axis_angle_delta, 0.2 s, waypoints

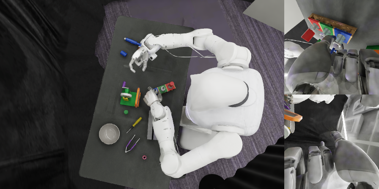R 467 -141 240, -24 97 6, -93 -24 26, 43, tips -54 -63 200, -52 -116 198, -28 -72 101, -7 -73 95, 13 -82 86. L 350 -70 53, -15 -48 -86, 96 -29 -1, 26, tips -47 73 194, -46 108 195, -26 75 101, -7 77 96, 12 80 85. Camera 393 244 1402, 3 -20 -98, -99 -14 0

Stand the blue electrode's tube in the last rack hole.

right position: 0.0 0.0 0.0; rotation: -0.79 -0.60 0.10 0.1; gripper: 4.6; index: 0.0 0.0 0.0; middle: 0.0 0.0 0.0
left position: 0.0 0.0 0.0; rotation: -0.93 -0.27 -0.24 0.1; gripper: 3.8; thumb: 0.0 0.0 0.0; index: 0.0 0.0 0.0; middle: 0.0 0.0 0.0
